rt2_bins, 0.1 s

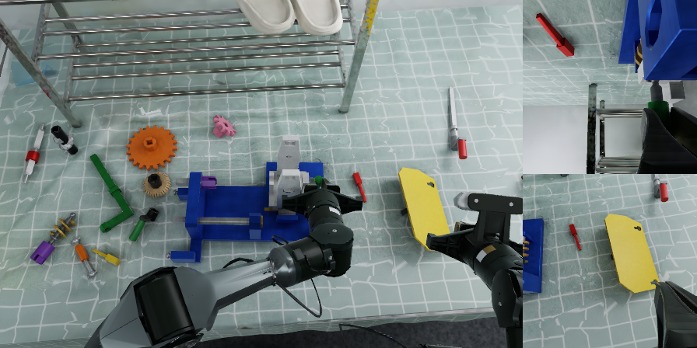R 201 -333 210, 60 -13 -79, -18 -98 3, 0. L 331 -123 116, 77 -5 -64, 7 100 1, 16. Camera -8 -1 899, 43 -1 -90, -5 -100 -1

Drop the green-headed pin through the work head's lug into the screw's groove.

0 128 128 128 128 128 128 255 128 128 126 128 128 128 255
